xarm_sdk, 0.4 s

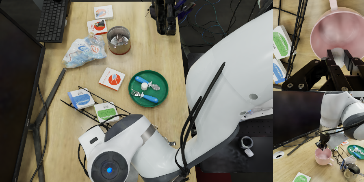R 572 223 127, 19 -15 -97, 19 97 -12, 25. Camera 454 275 851, 0 -37 -93, -100 1 0
arm.set_servo_cartesian([572.1, 222.5, 127.1, -173.2, 12.5, 170.3])
arm.set_gripper_position(240)

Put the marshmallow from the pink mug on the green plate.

arm.set_servo_cartesian([541.6, 177.9, 160.2, -173.5, 10.3, 176.5])
arm.set_gripper_position(237)
